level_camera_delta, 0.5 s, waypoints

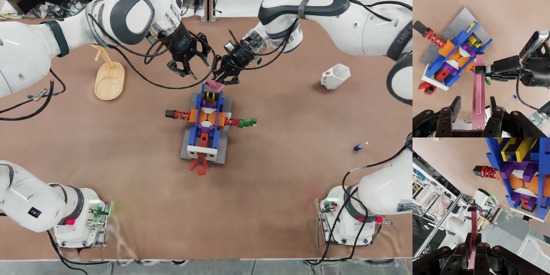R 16 756 479, -74 28 -61, 64 56 -52, 7. L -19 655 464, 46 88 -14, 73 -28 62, 48. Camera 1039, 0 94 34, 100 0 0

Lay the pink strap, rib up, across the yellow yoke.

R502498499500500500493 L508511501500500499499
